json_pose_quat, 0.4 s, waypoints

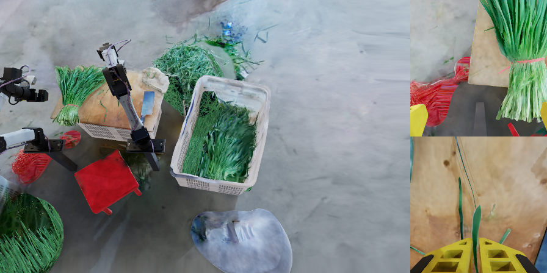R 375 -117 466, 1 3 -100, 4 -100 -3, 4. L 192 270 564, 41 -1 -91, -1 -100 0, 94. Camera -612 -613 1703, 45 0 -89, 0 -100 0
{"right": {"position": [0.375, -0.117, 0.466], "rotation": [0.013, -1.000, -0.018, -0.004], "gripper": 0.004}, "left": {"position": [0.192, 0.270, 0.564], "rotation": [0.003, 0.978, -0.002, 0.209], "gripper": 0.094}}

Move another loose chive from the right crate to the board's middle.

{"right": {"position": [0.390, -0.070, 0.422], "rotation": [0.003, -1.000, 0.001, 0.008], "gripper": 0.003}, "left": {"position": [0.192, 0.270, 0.565]}}
